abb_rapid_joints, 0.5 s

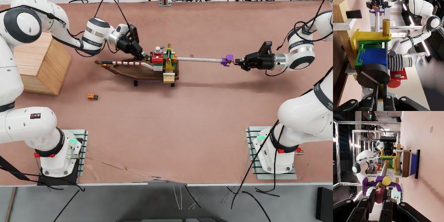R joints -17 27 -2 -140 74 85 -77, 388 -367 158, 2 100 1, -3 1 -100, 17. L joints 10 54 -33 -100 -55 94 50, 410 99 176, -62 -79 4, 3 2 100, 12. Camera -225 8 1027, 37 -1 -93, -2 -100 0
T_ROB_R: MoveAbsJ [-16.6,27.3,-1.5,-139.7,74.0,85.0,-77.0], vmax, fine, tool0;
T_ROB_R: g_MoveTo 17.4;
T_ROB_L: MoveAbsJ [9.8,53.7,-32.8,-99.7,-55.3,94.1,49.9], vmax, fine, tool0;
T_ROB_L: g_MoveTo 12.2;

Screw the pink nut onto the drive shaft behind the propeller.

T_ROB_R: MoveAbsJ [-16.3,28.7,-1.8,-138.3,74.2,82.1,-60.6], vmax, fine, tool0;
T_ROB_R: g_MoveTo 0.0;
T_ROB_L: MoveAbsJ [10.0,53.8,-33.0,-100.2,-55.7,94.5,50.0], vmax, fine, tool0;
T_ROB_L: g_MoveTo 0.0;
